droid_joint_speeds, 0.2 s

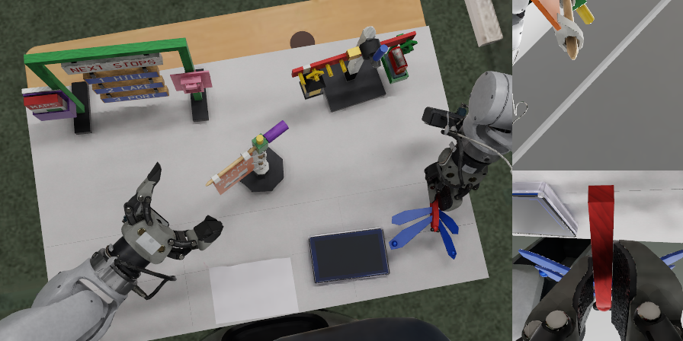R joints 4 -36 -36 -78 43 24 66, 309 -303 91, -40 31 -86, -31 -93 -19, 10. L joints 36 -29 12 -104 -122 -25 -44, 366 98 256, 56 -82 11, 70 54 47, 115. Camera 225 27 1186, 17 -3 -99, -17 -98 0

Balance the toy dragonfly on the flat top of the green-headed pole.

[0.00, 0.30, 0.22, 0.01, 0.40, -0.15, -0.01, 1.00, -0.14, 0.20, 0.10, -0.44, 0.63, -0.60, 0.73, 0.05]
